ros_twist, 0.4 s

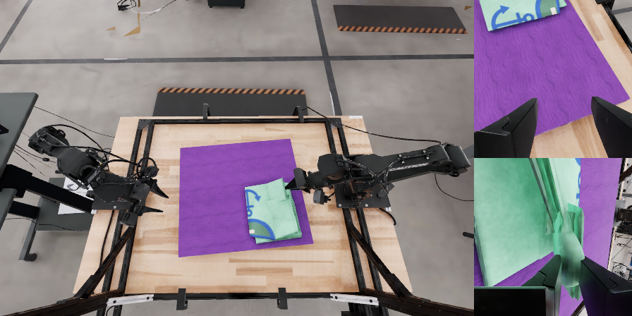R -18 -174 167, -7 79 -61, -6 61 79, 12. L -91 247 245, -18 -69 -70, -97 25 0, 39. Camera -253 8 928, 42 0 -91, -1 -100 -1

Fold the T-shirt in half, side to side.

right_twist: {linear: {x: 0.000, y: -0.019, z: -0.025}, angular: {x: 0.00, y: 0.00, z: 0.00}}
right_gripper: {position: 0.000}
left_twist: {linear: {x: 0.000, y: 0.000, z: 0.000}, angular: {x: 0.00, y: 0.00, z: 0.00}}
left_gripper: {position: 0.040}
